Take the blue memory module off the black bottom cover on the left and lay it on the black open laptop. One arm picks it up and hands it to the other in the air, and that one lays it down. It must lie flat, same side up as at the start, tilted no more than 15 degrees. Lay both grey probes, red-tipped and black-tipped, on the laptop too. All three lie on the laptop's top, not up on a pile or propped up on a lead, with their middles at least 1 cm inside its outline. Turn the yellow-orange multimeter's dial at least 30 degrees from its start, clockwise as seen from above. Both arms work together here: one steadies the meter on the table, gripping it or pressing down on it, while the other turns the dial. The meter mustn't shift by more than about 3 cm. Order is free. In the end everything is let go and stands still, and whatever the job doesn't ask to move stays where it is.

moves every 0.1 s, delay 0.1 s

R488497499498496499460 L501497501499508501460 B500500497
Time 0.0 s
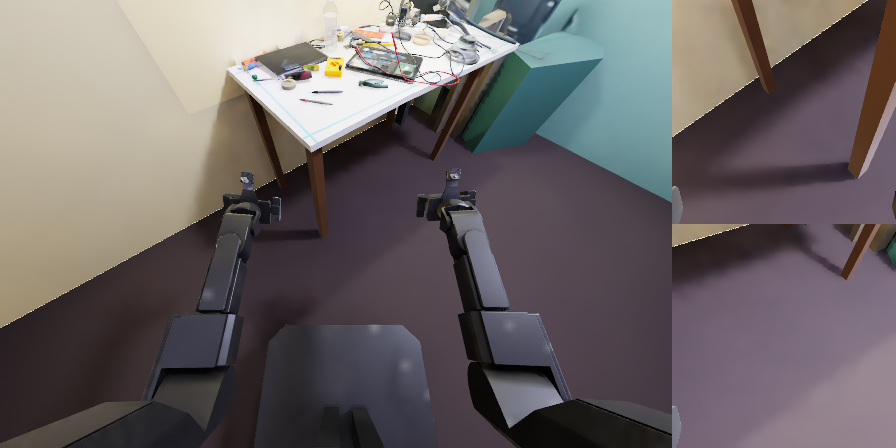C560 R575629351511553584599485497099e579607233 L441630350493552585599515499099e432606232

R478493499496493499460 L503491503498516502460
R471486500497490499460 L495487503498517505460
R471484500497490498466 L496483506499517505466
R472484501497491498482 L502480508500518504483
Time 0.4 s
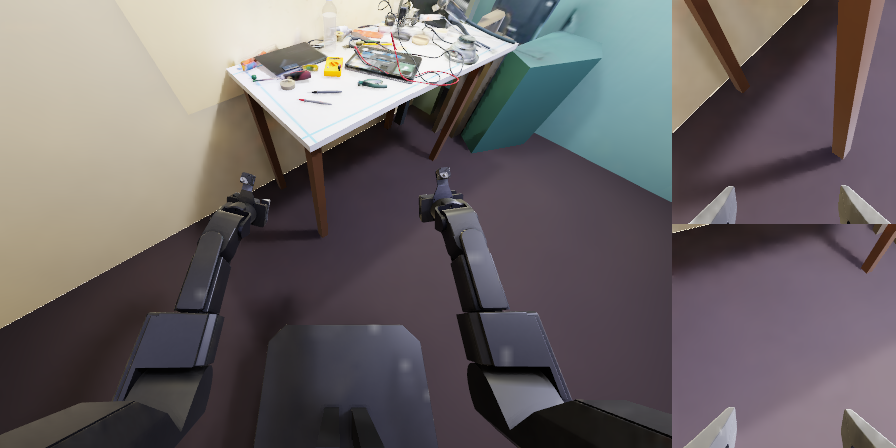C560 R565629348502560580598484509035e579607234 L443629349513557581595517473035e421602234

R473482503497491498495 L501482508499518504495
R472480504498491499500 L498486506498518504500
R471480504498490499500 L497488507498518504500
R471483503497490499500 L497490506497517504500
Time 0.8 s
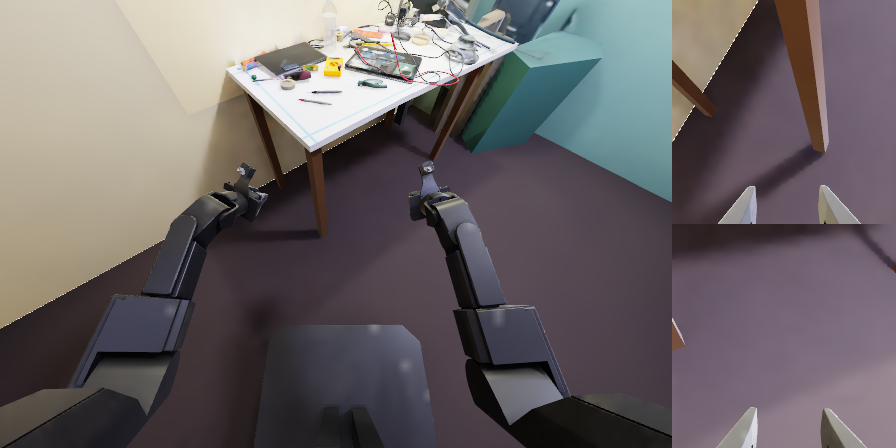C560 R554625347493566575596483524029e579606237 L445623350534560572582520446029e409595240

R471482504498491499500 L497490506497517504500
R471482503498491499500 L498490507498517504500
R469482502497490499500 L496491507497516504500
R467482502497490500500 L497491506497517504500
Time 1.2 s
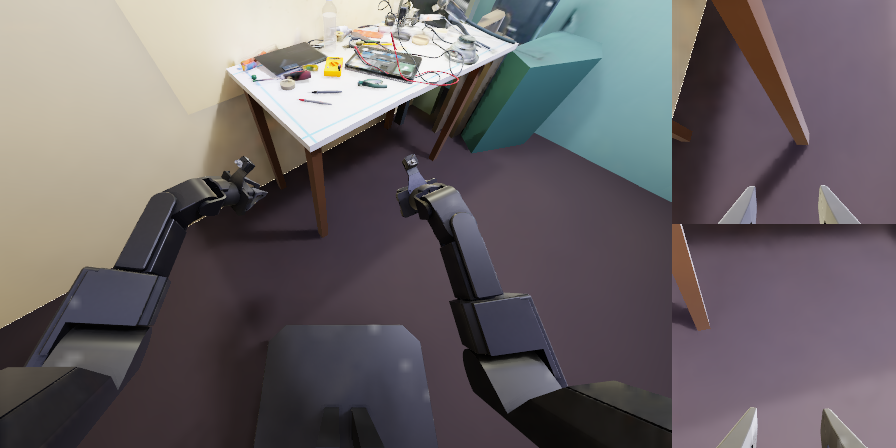C560 R544621347486572568591482537029e578605242 L446620350549565558562520425029e401587250

R466481503498491500500 L496490507497517504500
R466483502498491500500 L496490507497516504500
R465483502497490500500 L496490508497516503500
R467483502497490500500 L496491506497517504500
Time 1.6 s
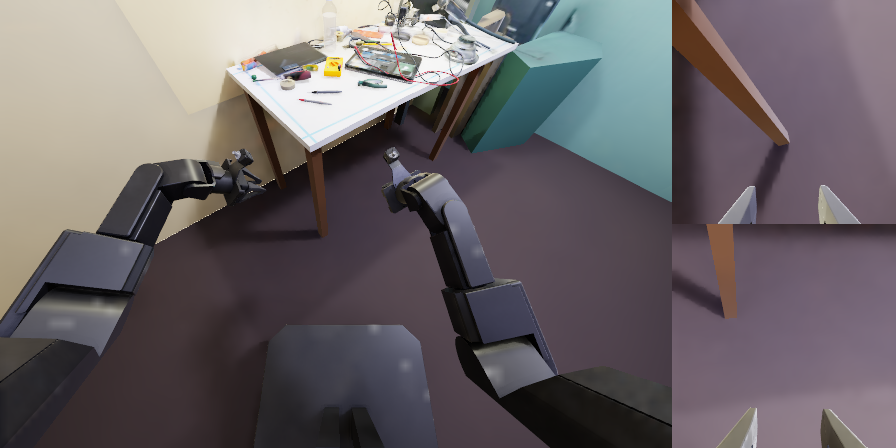C560 R533617346479576561585484550029e576604249 L448616350561569539537519409029e397577261

R467483503497490500500 L495491508497516504500
R468486501496491499500 L496490507497516504500
R466487502496491500500 L497490507497516504500
R466489501496490500500 L498489507497516504500e498458535
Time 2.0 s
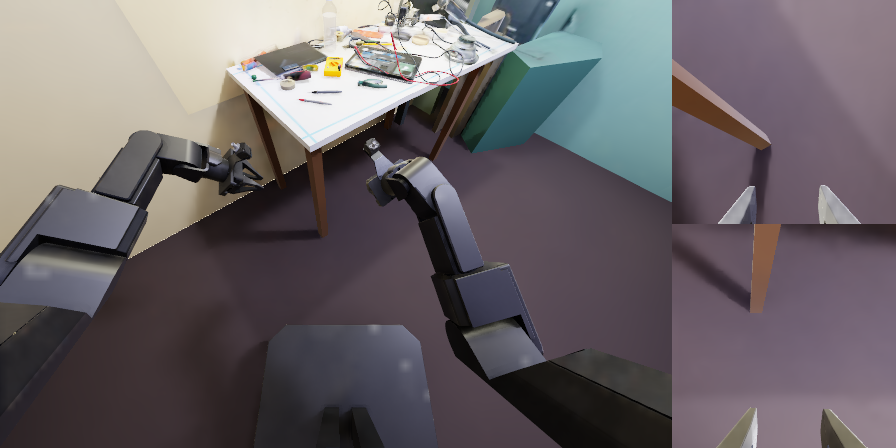C560 R521612345472580554578486562029e572602257 L448613350565574519510516402029e396565274

R468489501495490499500 L499488507497517504500e499451537
R469489501495491499500 L493491506498518507500
R467488502496491499500e494487528 L497489505497517504500
R466489500495490499500e496485529 L498492503497517506500
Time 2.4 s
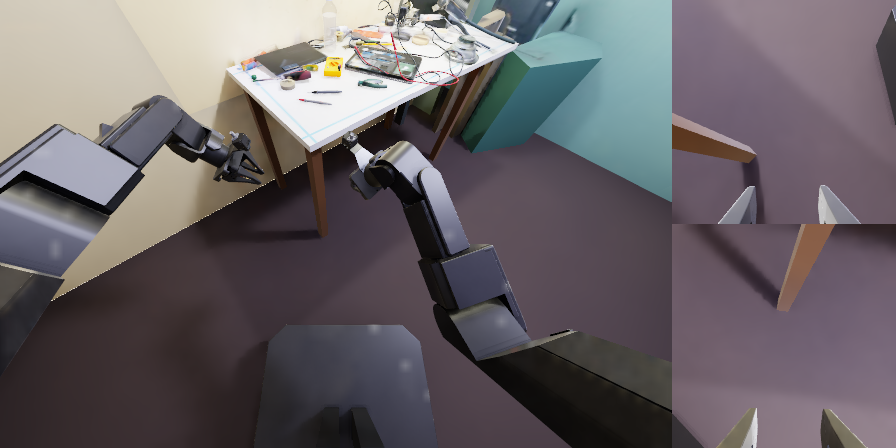C560 R508607344465583543569492572029e568599265 L448608351565576497483512402029e399548288

R472491501496490497500 L498491504498517507500
R474492502495491498500 L502490504498519505500e526457532
R469490500495491498500e493482529 L503490505498519505500e531461530
R477492501497494499500e502483525 L497496506499510507500
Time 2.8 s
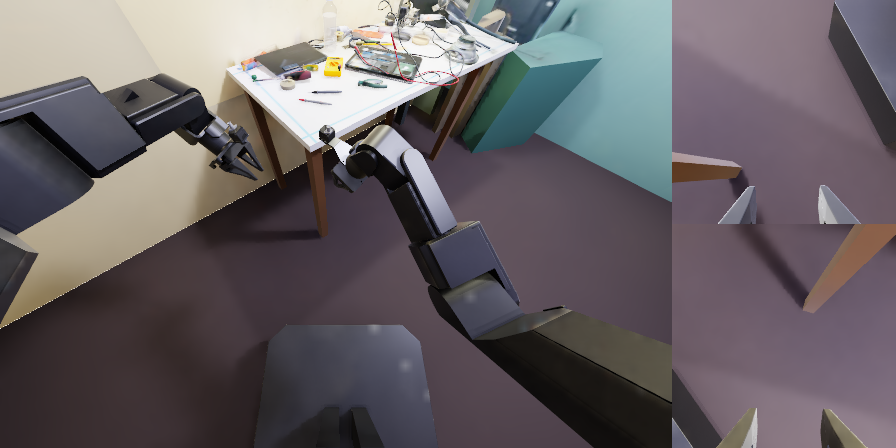C560 R499605344462586533560495580029e566595273 L448605351560577480460508409029e404534298

R486494502499494497500 L499496505499508504500
R489499501497495497500 L499495502499511503500
R487497502496495498500e503482522 L501494504499511504500
R488495502498497499500e508481522 L503490508501507502500
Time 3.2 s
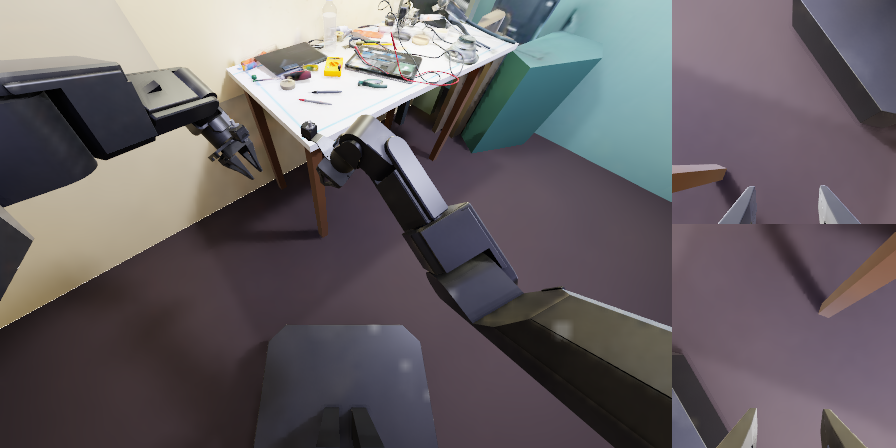C560 R489602342459588524551501586029e565589281 L448604350552579467444502417029e412527304

R496496505501497496500 L501494507501505503500
R501501504499498497500 L499495504500506502500
R499500504498499498500e508484516 L500494505501506502500
R495497503498498498500e509480519 L502493506502505502500e514486507
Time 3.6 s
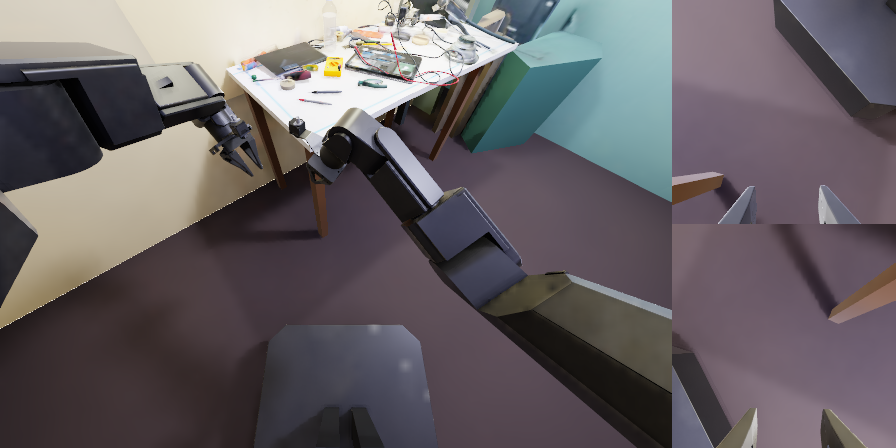C560 R485600342458588521548502588029e565584287 L448603351547580462437500422029e417524307

R501498506501497495500 L501494505501504501500e514486507
R500500505 L498494506501505504500
R498501502498499498500e506484513 L500494506501505502500
R497500502e509481515 L501495505501504501500
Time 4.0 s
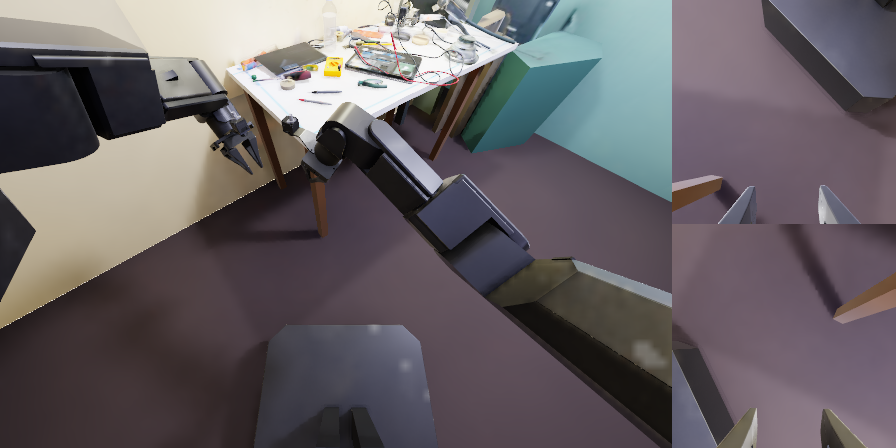C560 R484600342459589519545502589029e567580291 L448602351544580459433499426029e420522308

R506498508503499496500 L501495506
R509502506 L500496505
R507503504 L501496505
R505502503 L501496505
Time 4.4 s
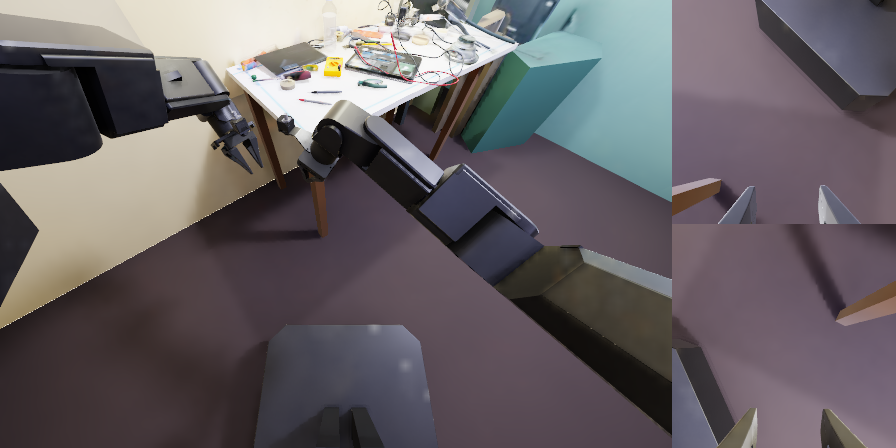C560 R483599342460590519544500590029e568576294 L448602351543580458432499427029e421521309

R505502503 L501495505
R505502503 L501496504
R503501503 L500498502
R501499502
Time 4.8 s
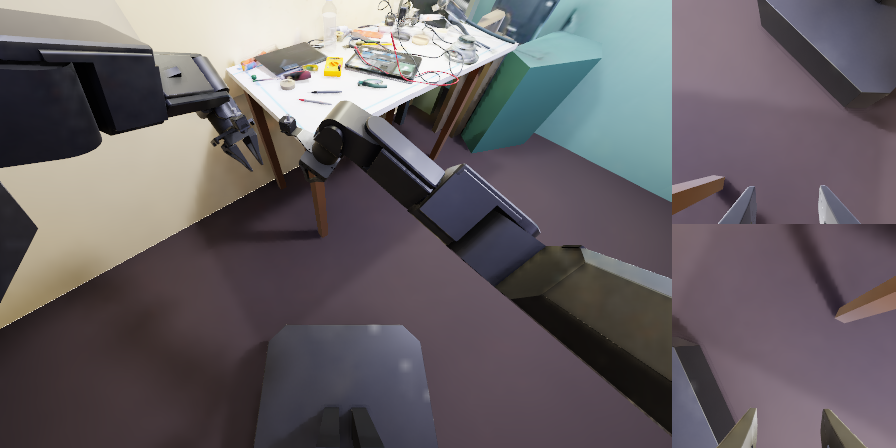C560 R484600343461590519545500590029e568576294 L449600352543580459432499427029e422521309

hold
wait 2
B504497502
B508494504
B511490506
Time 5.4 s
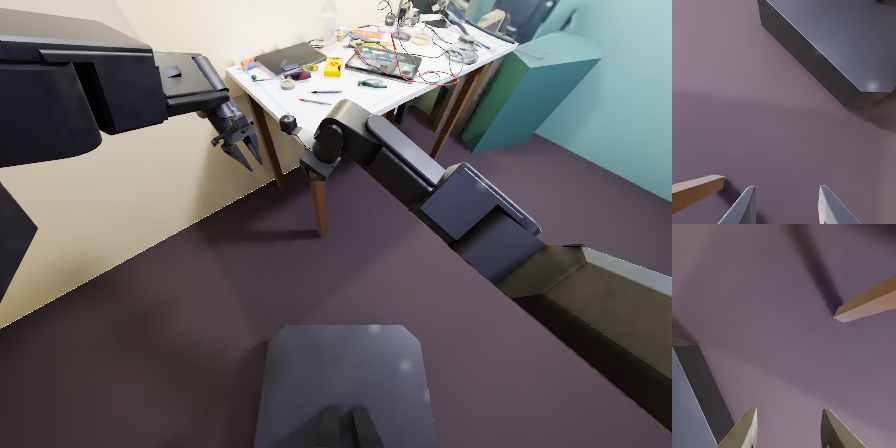C560 R484599343461590520544500590029e569576295 L448600352543581459432499427029e422521310

B514487506
B515486507
B515486507
B515486507
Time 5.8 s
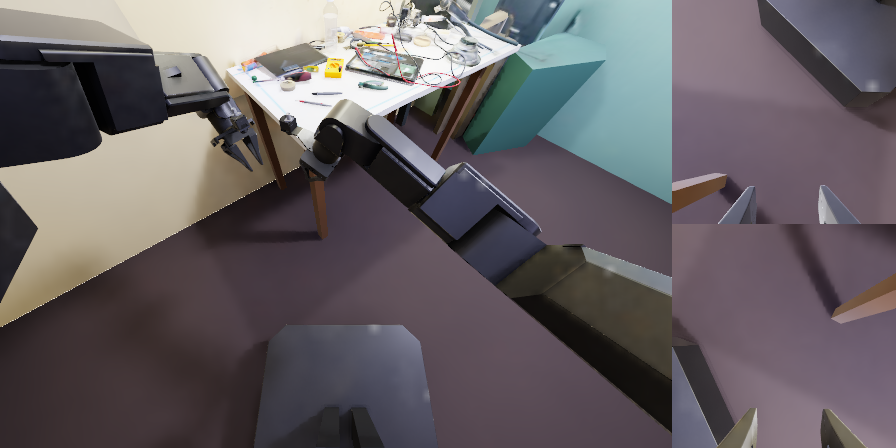C559 R486599344461590519544500590029e571576295 L450600352543581459432499427029e424521309

B515486508
B515485508
B515485508
B514485507
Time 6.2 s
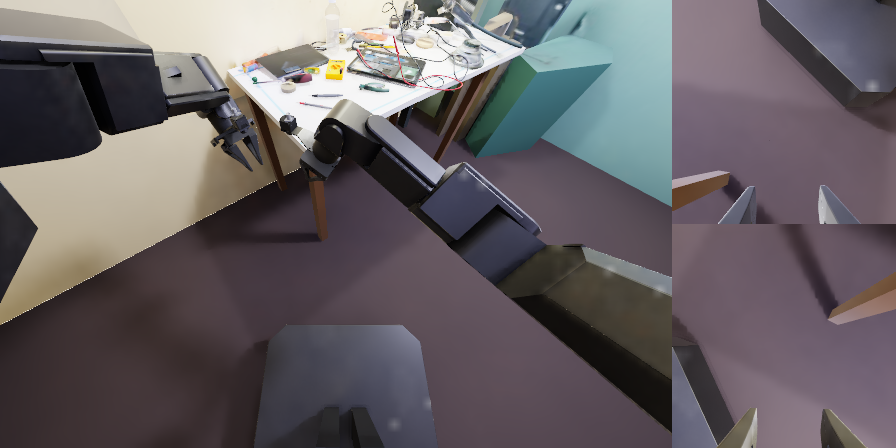C560 R485600343461590519544500590029e570576294 L450601351543581459432499427029e423521308

B514485507
B514486507
B515486507
B515486507
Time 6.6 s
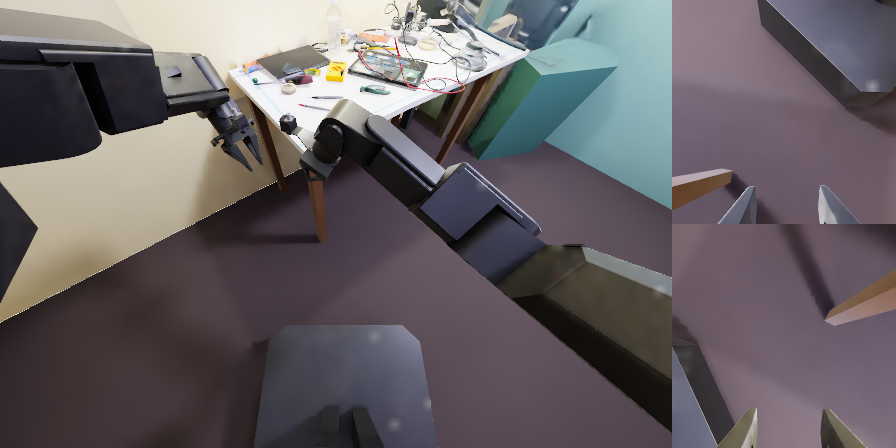C560 R487596341461590519544500590029e572573293 L452598350543581459432499427029e425518307

B515486507
B515486507
B515486507
B515486507
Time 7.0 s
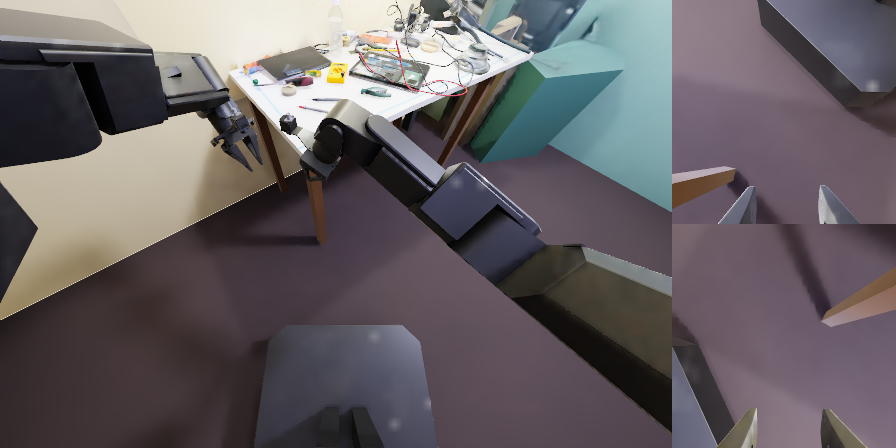C560 R484598343461590519544500590029e569575295 L448600352543581459432499427029e422520308

B515485508
B515485508
B515485507
B514485507
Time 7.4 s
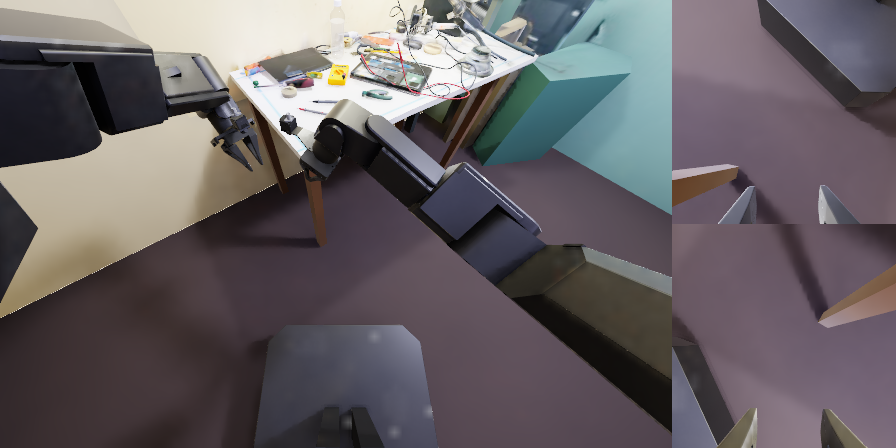C560 R488602343461590519544500590029e573579295 L453603352543581459432499427029e426523308

B514486507
B514486507
B515486507
B515486508
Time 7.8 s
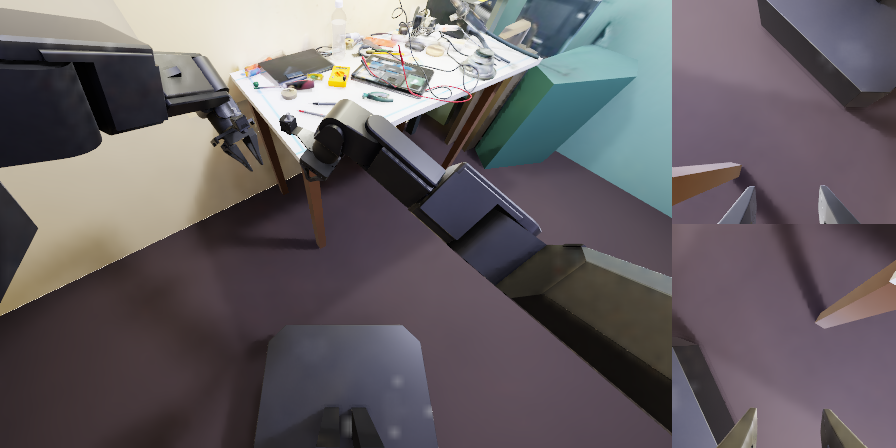C560 R483597343461590520544500590029e568573294 L448598352543581459432499427029e421518309

B515486507
B515485507
B515485507
B515485507
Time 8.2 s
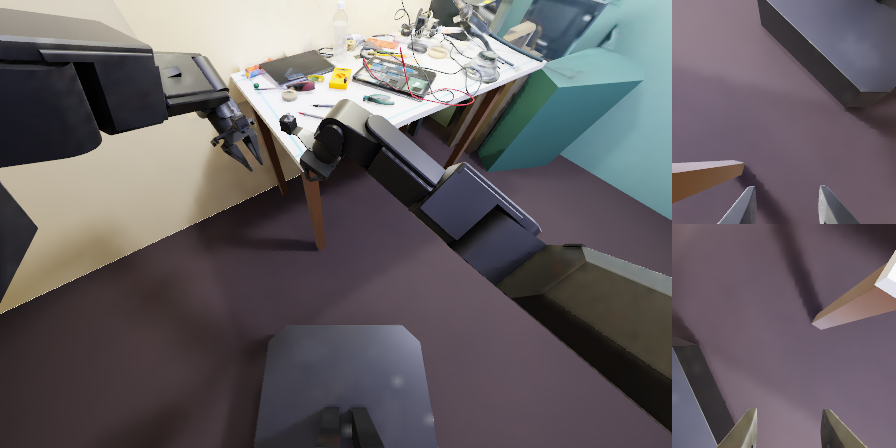C560 R487598341461590519544500590029e573574293 L452599349543581459432499426029e426519306

B515486508
B515486508
B514486507
B514486507
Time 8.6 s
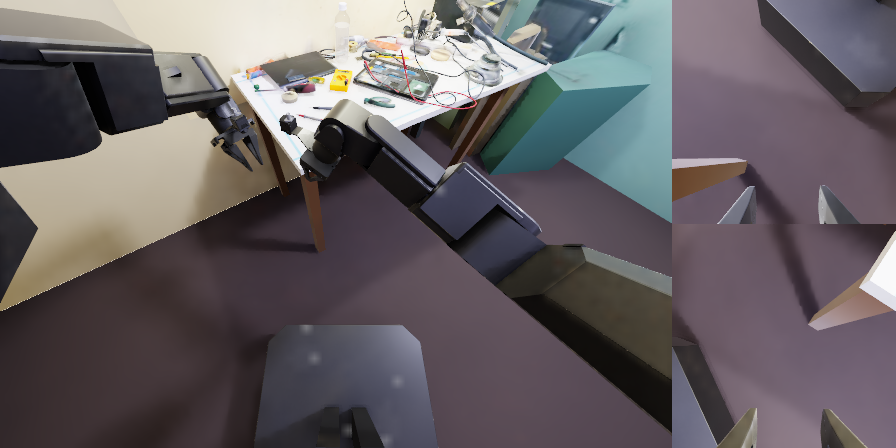C560 R484595344461590519543500590029e569572296 L448597352543581460432499426029e422517309

B514485507
B514485507
B515485507
B515486507
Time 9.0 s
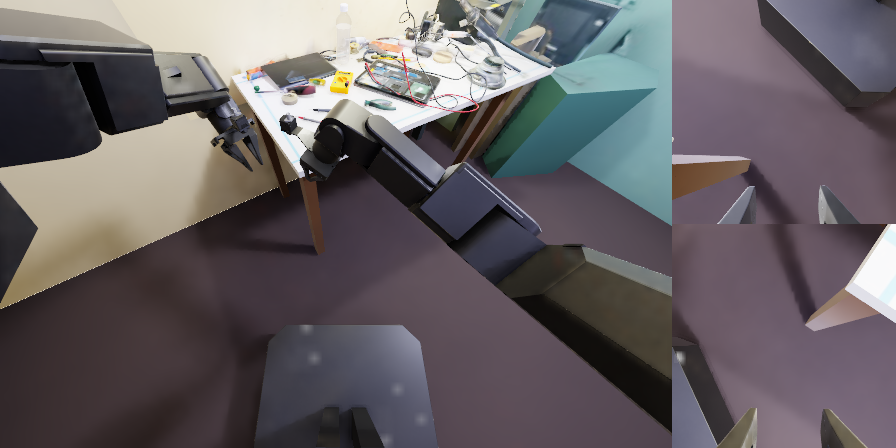C560 R485597344461590519543500590029e570574296 L449599352543581460433499426029e423519309

B515486507
B515486507
B515486508
B515485508
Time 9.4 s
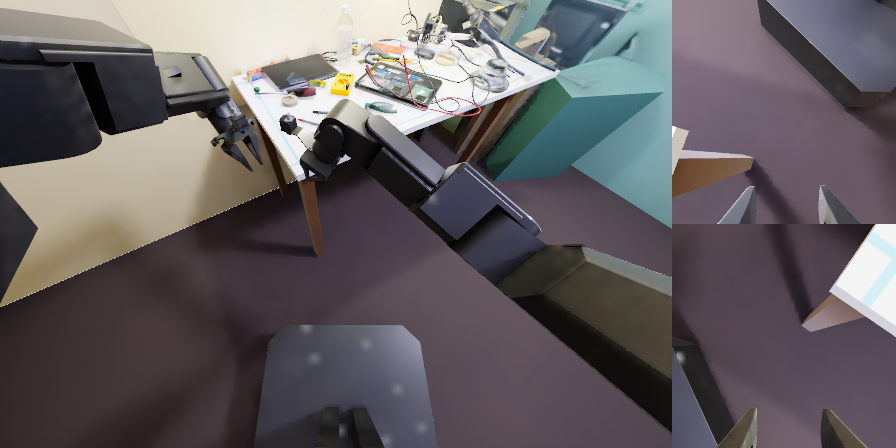C560 R486598348461590520544500590029e571574299 L451599357543581459432499427029e424519314

B514485507
B514485507
B514485507
B515486507
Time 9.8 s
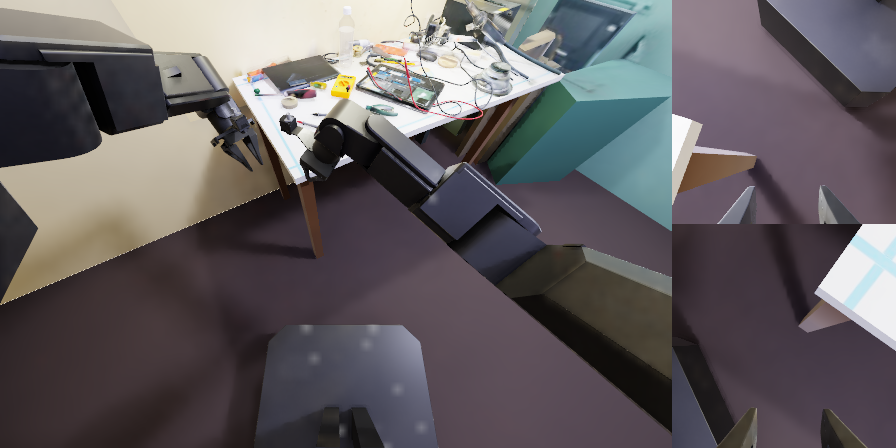C560 R483600339461590520544500590029e568577290 L448601348543581459432499427029e421521304

B515486507
B515486507
B515486507
B514485508
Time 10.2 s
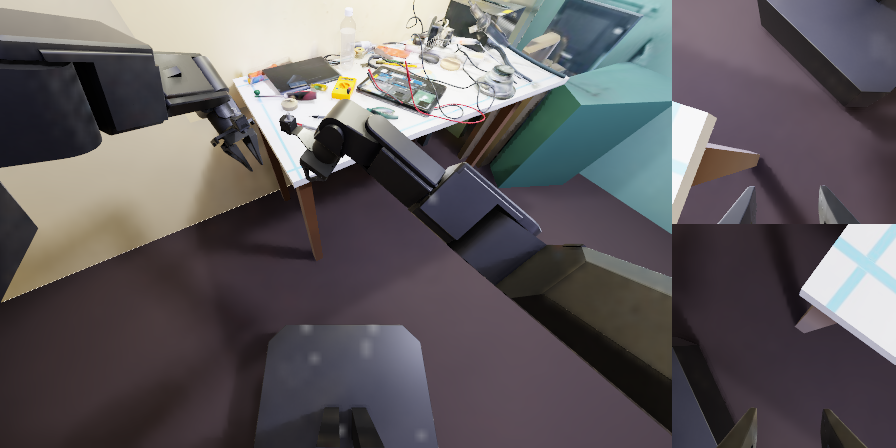C560 R484599343461590520545500589029e568576293 L449601352542581459431499428029e422521309

B514485507
B514485507
B515486508
B515486507
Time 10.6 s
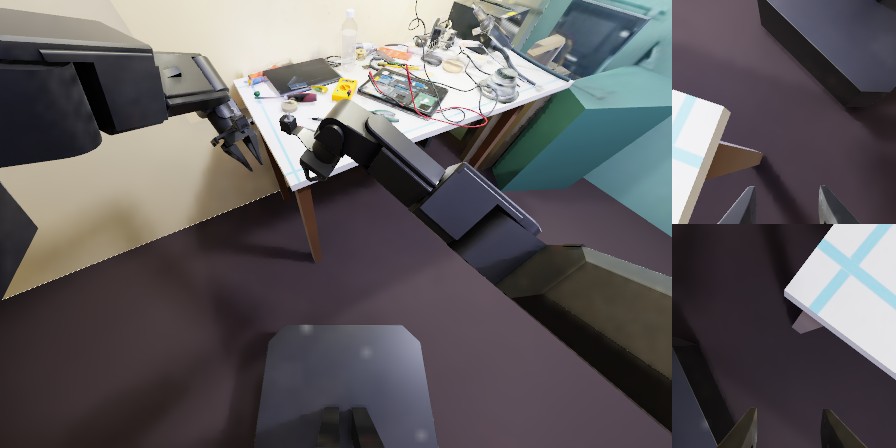C559 R485600345461590519544500590029e570576297 L449601353543581460432499426029e423521310

B515486507
B515486507
B514485507
B514485508
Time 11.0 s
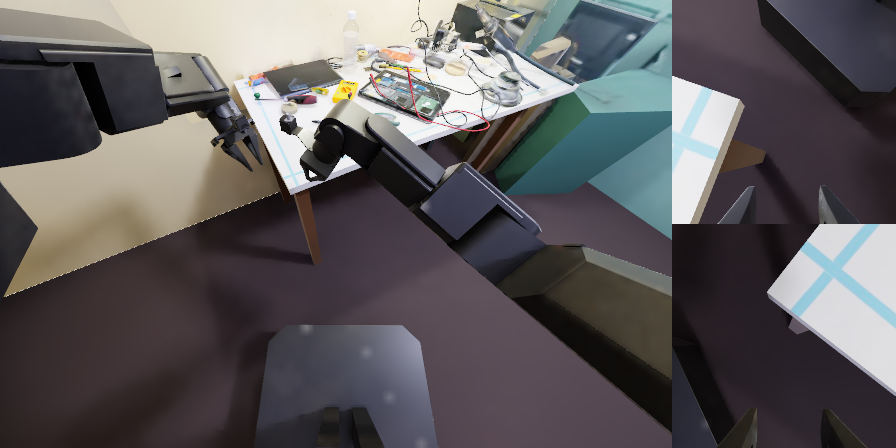C559 R487595343461590519544500590029e572572295 L451596352543581460432499426029e425517308

B514485507
B515485507
B515486507
B515486507
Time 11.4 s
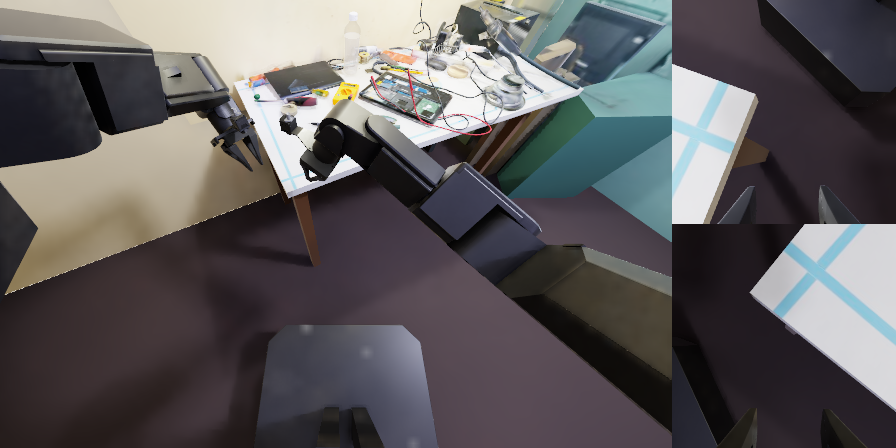C560 R484598341461590520545500589029e568575291 L449599350542581459431499428029e422520307

B515486508
B514486508
B514485507
B514485507
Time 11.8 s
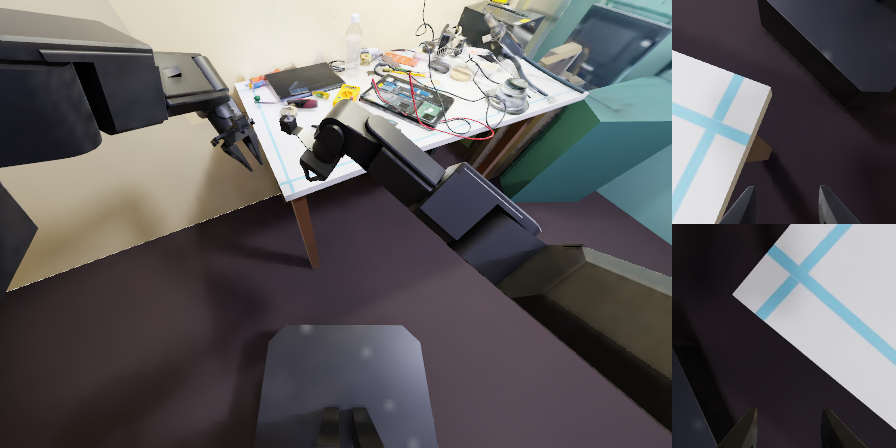C560 R489599340461590519544500590029e574575291 L453600349543581459432499427029e427520305

B514485507
B515485507
B515486507
B515486507
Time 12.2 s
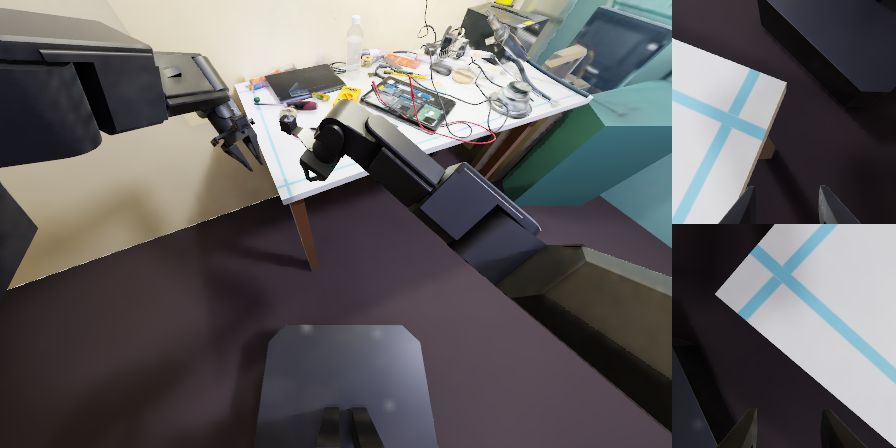C560 R483600341461590519543500590029e569577293 L448601349543581460433499426029e422521306

B515486507
B514485508
B514485508
B514485508
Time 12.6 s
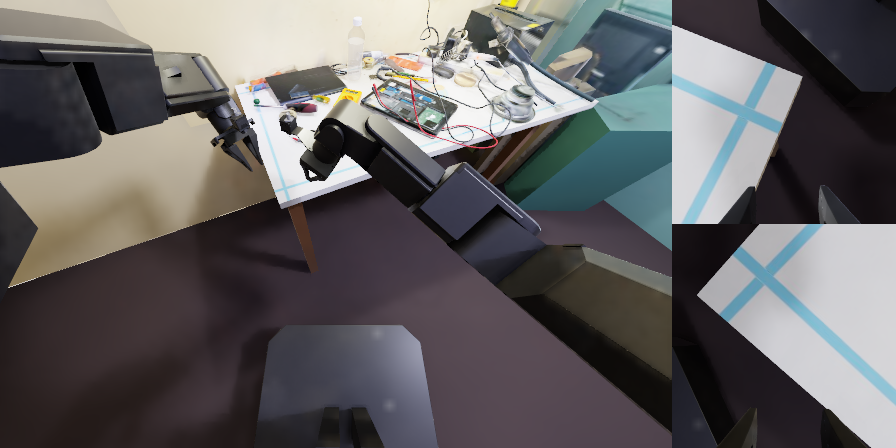C559 R484599343461590519544500590029e569575294 L449600351543581459432499427029e423520308

B514485507
B515486507
B515486507
B515486507
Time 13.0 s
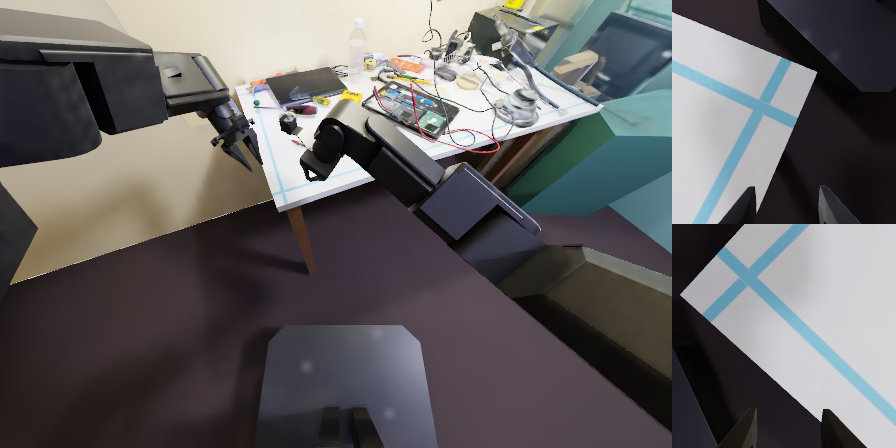C560 R481599340461590520545500590029e566575291 L446600349543581459431499427029e419520305

B514486507
B514485507
B514485507
B514485507
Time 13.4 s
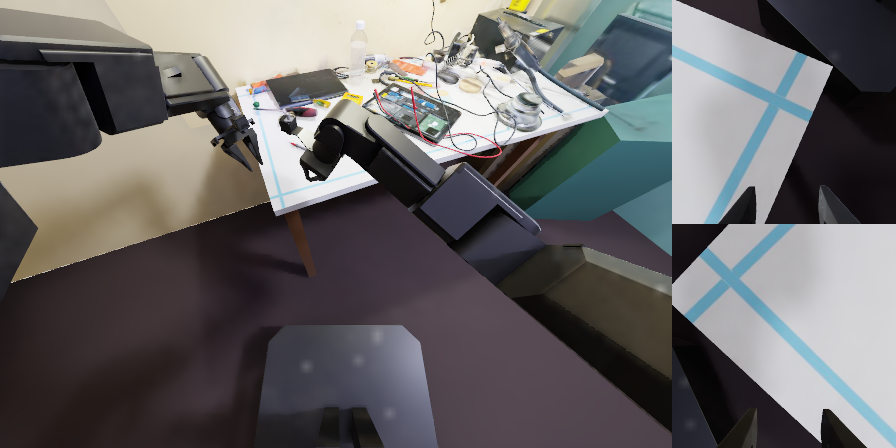C560 R484600343461590519544500590029e569576295 L448601352543581459432499427029e422521309

B515485507
B515486507
B515486507
B514486507
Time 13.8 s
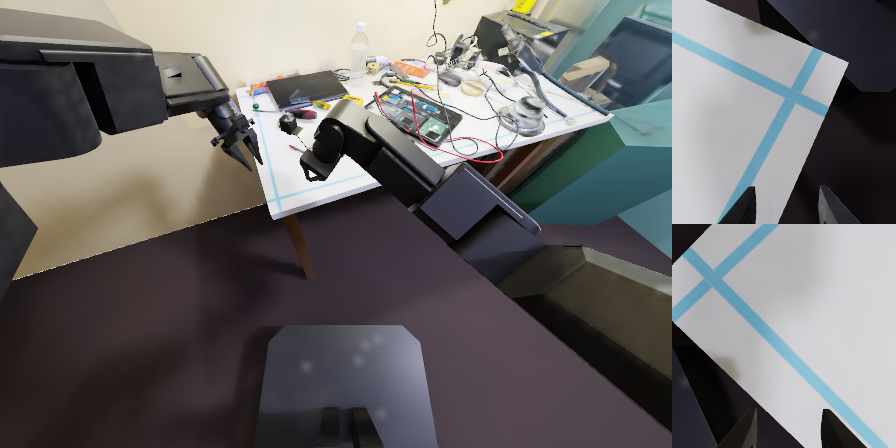C560 R483599342461590519544500590029e568576293 L448600351543581459432499427029e421520308

B514485508
B514485508
B514485507
B515485507
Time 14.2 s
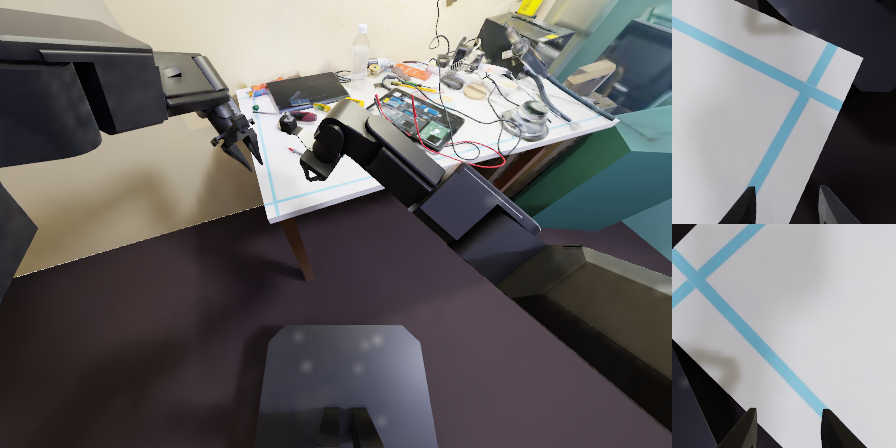C560 R486600340461590519544500590029e571577292 L450601349543581459432499427029e424521306

B515486507
B515486507
B514486507
B514485507
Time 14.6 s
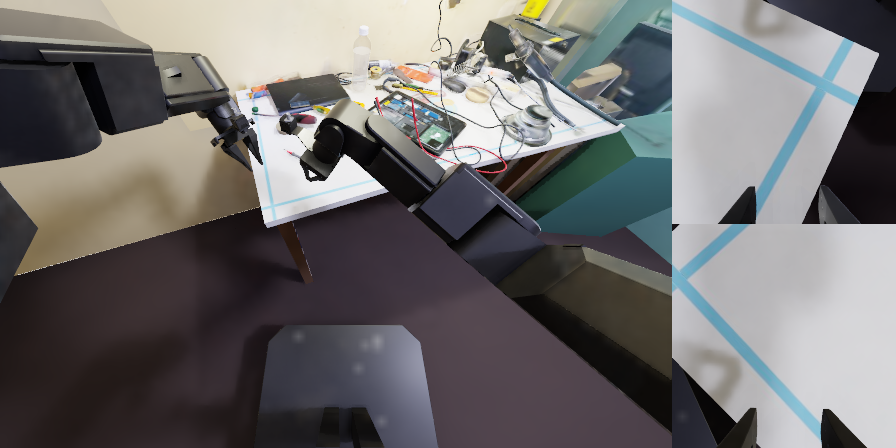C559 R485598344461590520545500590029e569575295 L449599352543581459431499427029e422519309

B514485507
B514485508
B514485508
B514485508
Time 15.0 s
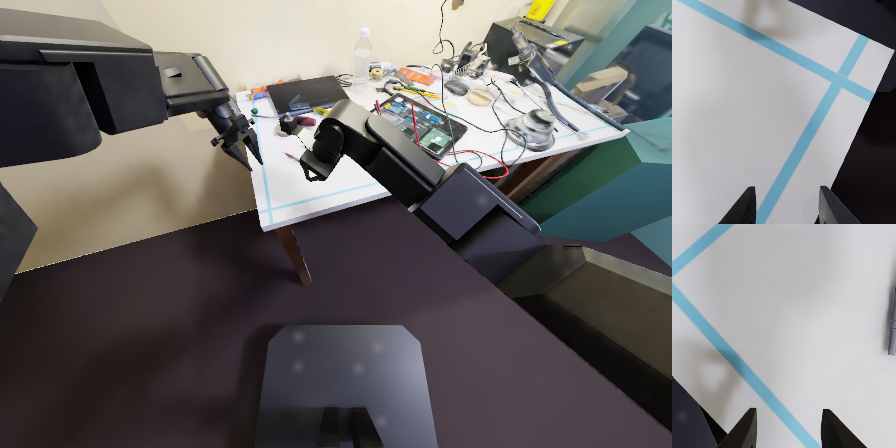C560 R485599346461590519544500590029e570575298 L450600355543581459432499427029e423520312

B514486507
B515486507
B515486507
B515485507
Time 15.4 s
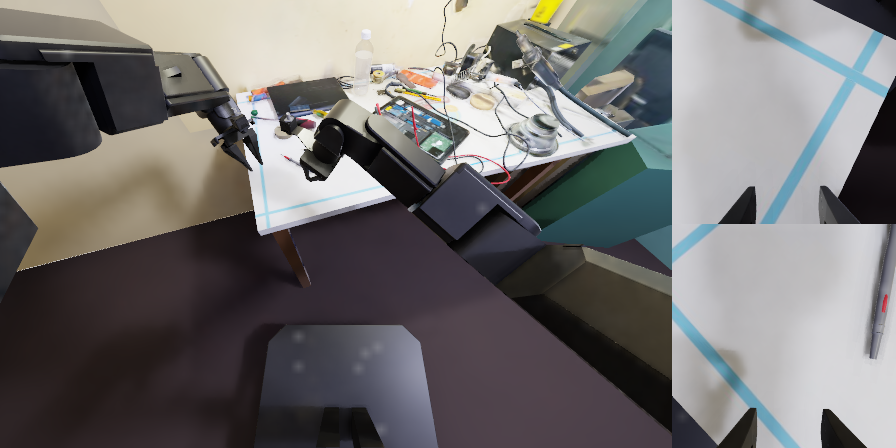C560 R479601341461590520545500589029e564577292 L444602350543581459431499427029e417522307

B514485507
B514485507
B514485507
B514486507
